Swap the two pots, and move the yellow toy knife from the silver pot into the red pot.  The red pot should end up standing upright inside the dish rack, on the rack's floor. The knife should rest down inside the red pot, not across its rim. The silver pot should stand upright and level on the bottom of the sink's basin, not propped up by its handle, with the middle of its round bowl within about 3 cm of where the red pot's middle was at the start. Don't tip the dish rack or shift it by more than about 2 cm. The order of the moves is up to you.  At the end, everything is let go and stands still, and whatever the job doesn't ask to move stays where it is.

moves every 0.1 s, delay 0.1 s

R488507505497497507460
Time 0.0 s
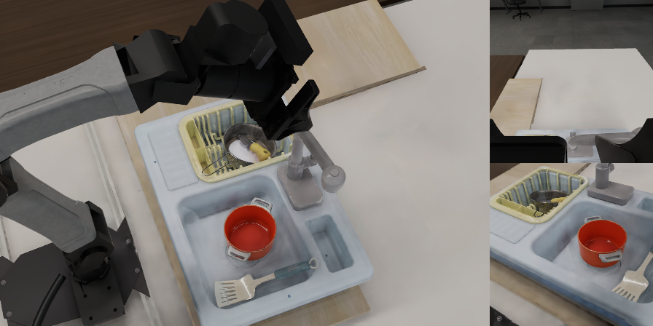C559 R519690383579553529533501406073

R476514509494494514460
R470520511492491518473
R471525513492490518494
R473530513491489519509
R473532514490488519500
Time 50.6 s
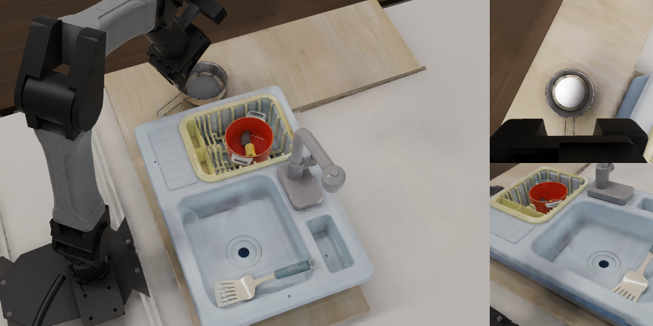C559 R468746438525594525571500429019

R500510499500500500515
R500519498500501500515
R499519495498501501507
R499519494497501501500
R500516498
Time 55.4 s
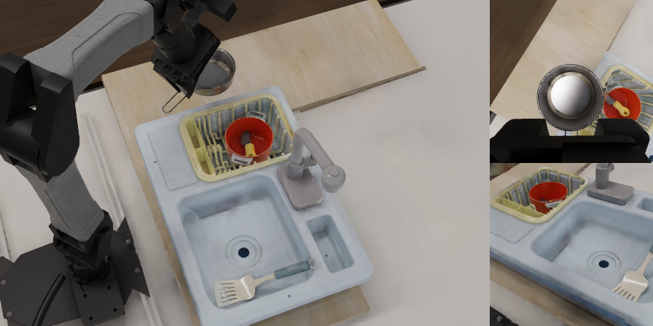C559 R475726415523594527578499438017

R501499461500488501490
R501501458500487502490
R502502451500487502490
R500502464501489501490
R500502467501487501490
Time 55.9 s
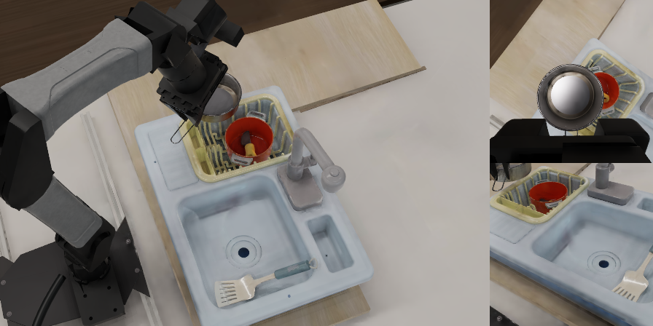C559 R478725399520593529584499446017

R502503464501486502490
R505504455500486502490
R502503469501488501490
R505503472502486501490
R509503470502486501490
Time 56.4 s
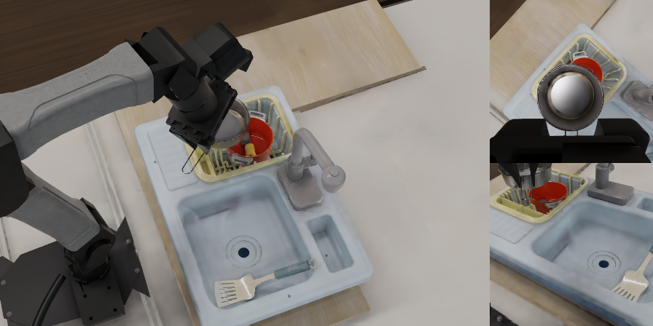C559 R482724387516594530588500453017

R514503463502486501490
R510502476502487500490
R511501478503485500490
R515498475503485500490
R521496467503486499490
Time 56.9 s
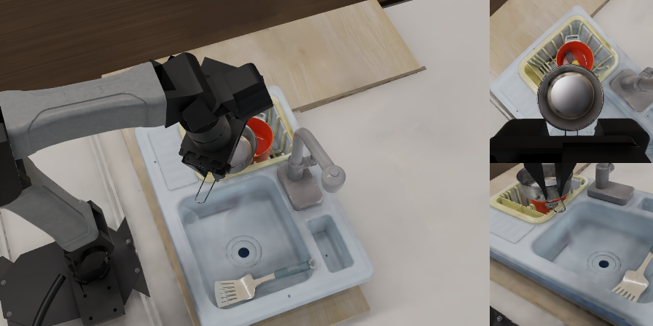C559 R486726373510595530592503461017

R518496478504487497490
R517497478504486496490
R516497475504486497490
R519498471504487497490
R517498477504488497490
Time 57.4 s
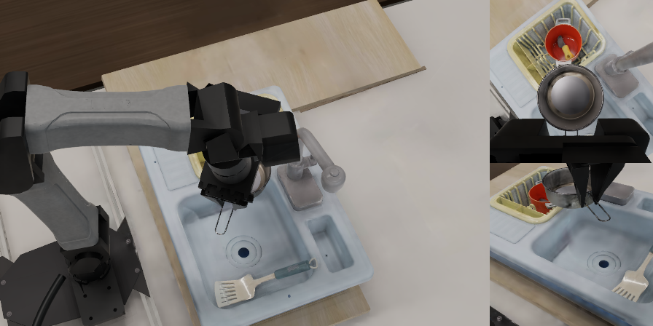C559 R494725360506594532596504471017

R513502483504488497490
R510505488503489497490
R508507490503490498490
R506506492503492498490
R505505493503494498490
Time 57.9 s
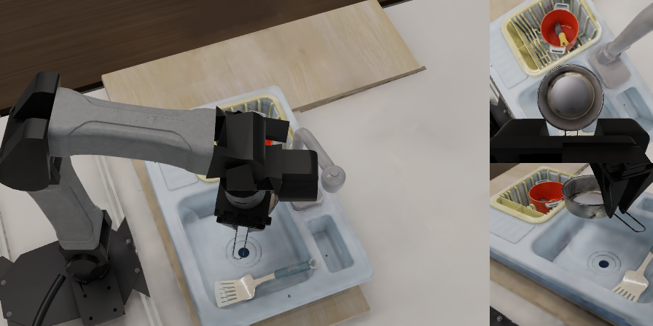C559 R498728353503594533598503481017

R505503494503495498490
R504504494503495498490
R505504494503496498490
R505503495503496498490
R504502497503497498490
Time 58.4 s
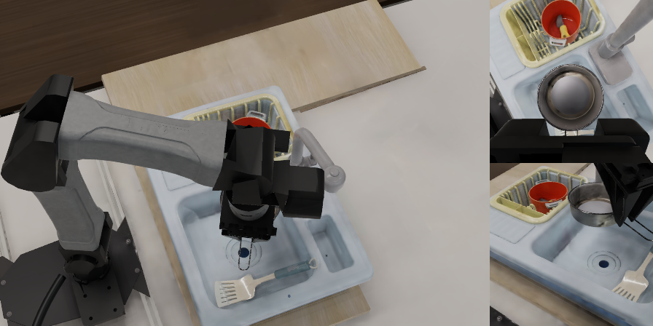C559 R499730350502594534599503486017

R503501499503498498490
R502499500503499498490
R502499500503499498490
R502499500503500498490
R502499501503500498490
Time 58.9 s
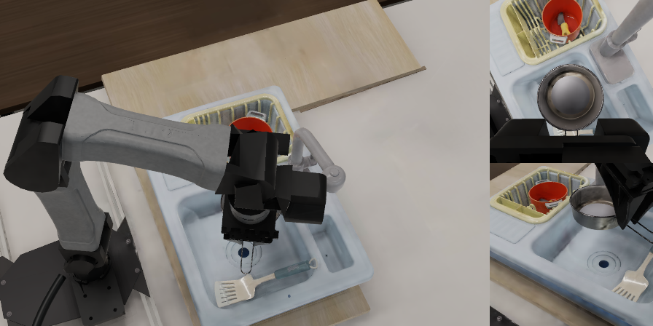C559 R499730349502594534599503488017

R501499501503500499490
hold
hold
hold
hold
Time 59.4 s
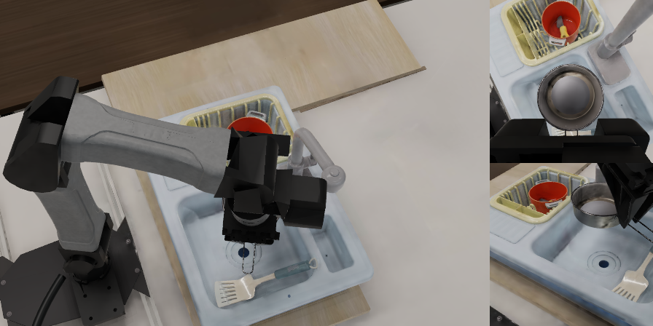C559 R500730350503593537599502488017

hold
hold
R497512503
R495524506
R491537507
R485540507500500504490
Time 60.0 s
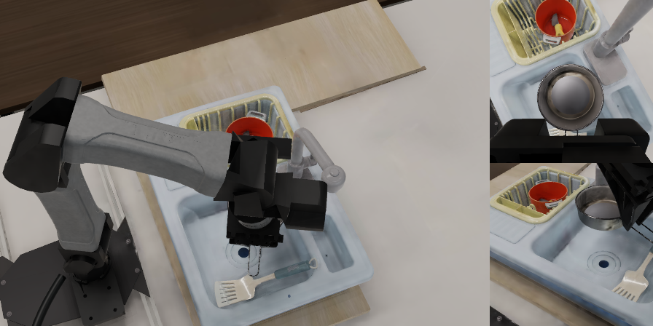C559 R501738350505593537599499488017

R487531507500500504490
R488526506500501503490
R490524505500501503490
R488523505500501504490
R488518505500501505490
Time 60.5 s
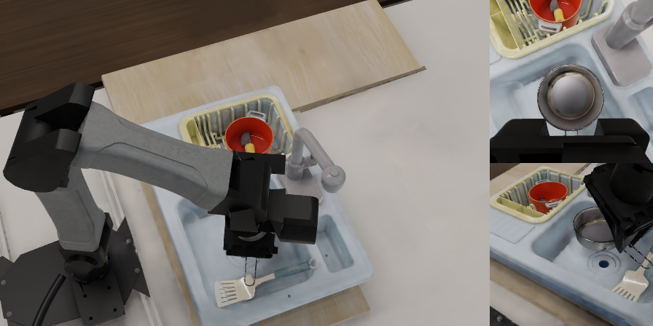C559 R500745350506593536599498488017

R489517505500501505490
R490517505500500504490
R489518505500500504490
R489518505500500505490
R489516505500500505490
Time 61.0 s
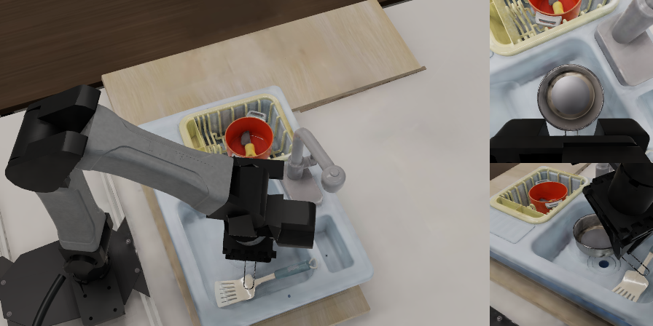C559 R500749350506593536599498488017

R492513504500500505490
R494510503500500504490
R494509503500500504490
R495507503
R495506503
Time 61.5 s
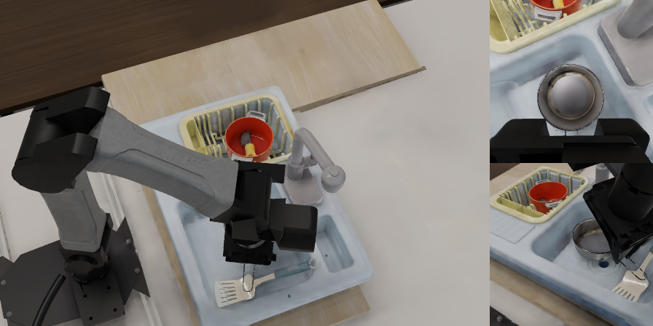C559 R500751350504593537599500488017

R495505503
R495505503
R495505503
R495505503
R495504502
R495504501
R497503500
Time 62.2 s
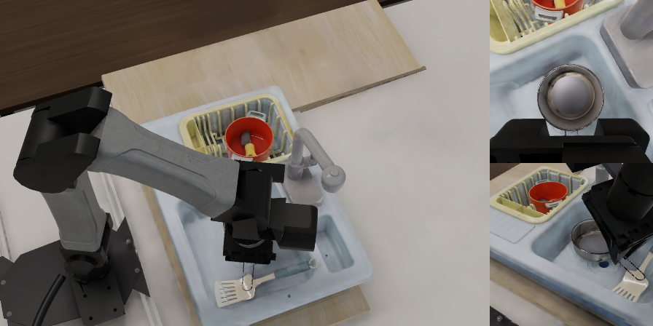C559 R499751351503593537599501488017

R498502500
hold
hold
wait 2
R500500499499500499522
R500500499499500499522
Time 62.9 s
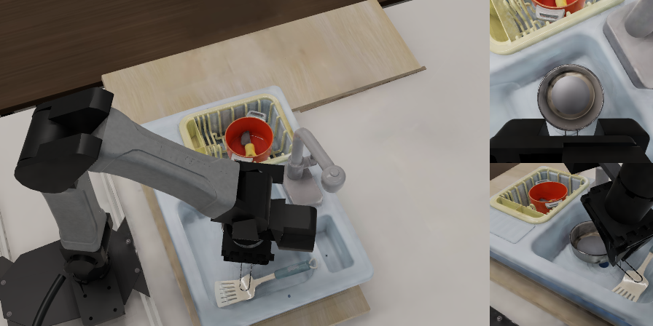C559 R499752351503593537599502488017

R500499499499500500520
hold
R500498499
R501498499
R501498499
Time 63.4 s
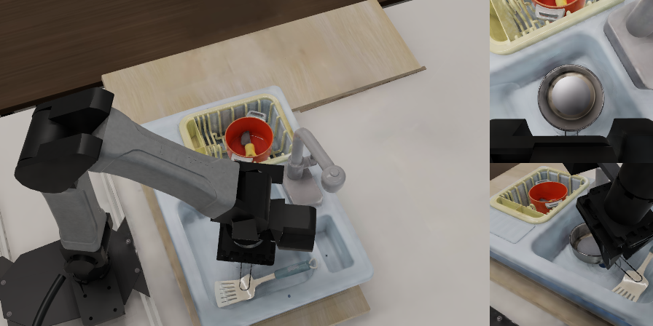C559 R499752351502593537599502488038

R501498499
R504489499
R507480499
R511467499
R514458499500500495500
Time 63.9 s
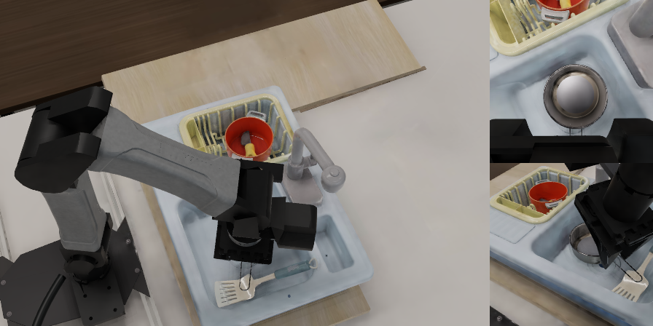C559 R497749351499593536599506488038

R509448499500500495500
R505441500500500494500
R508456499500500493500
R510475499500500493500
R507491500500500496500
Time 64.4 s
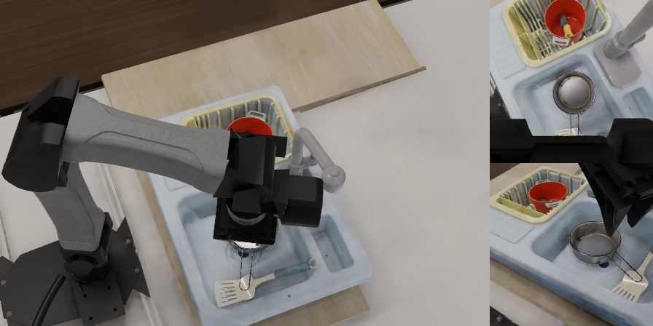C559 R498732351501593536599503488038

R504495500
R504495500
R504495500
R504495500
R503496500
R502497500
R501498500
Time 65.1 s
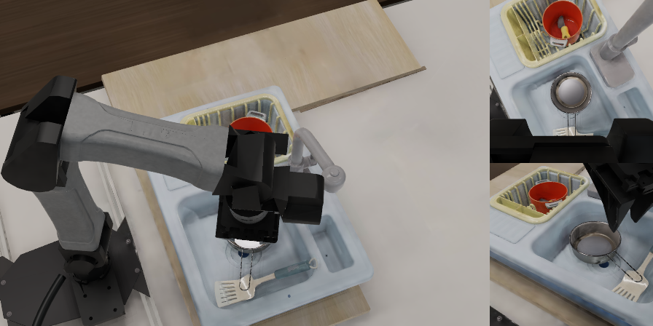C559 R499731351502593536599502488038

R501498500
hold
hold
hold
hold
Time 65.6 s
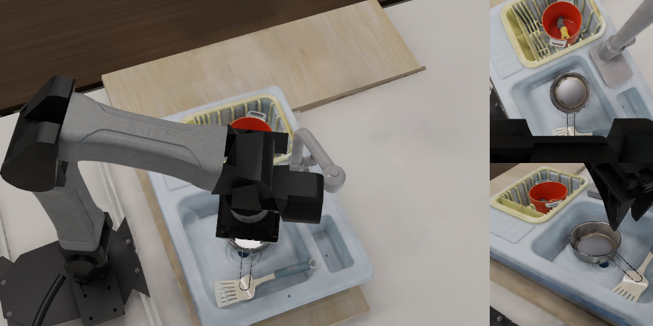C559 R499731351503593536599501488038

hold
hold
hold
hold
hold
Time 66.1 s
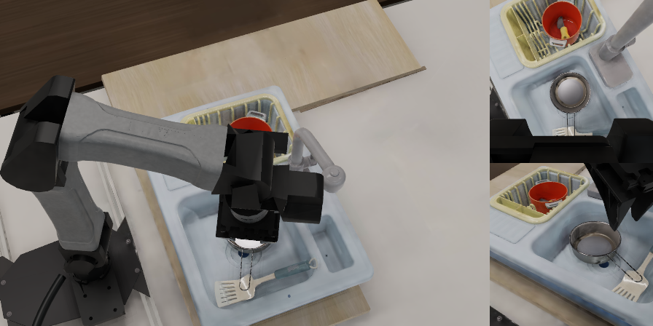C559 R499731351503593536599501488038

hold
hold
hold
hold
hold
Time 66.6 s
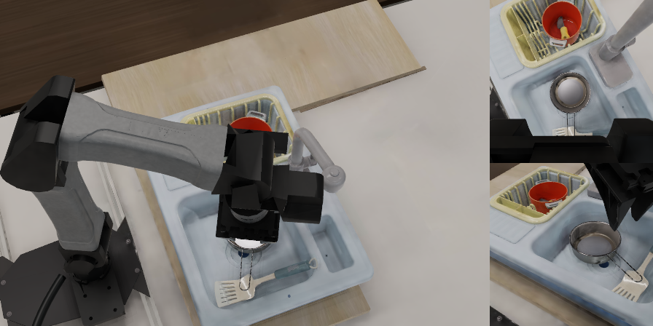C559 R499731351503593536599501488038

done
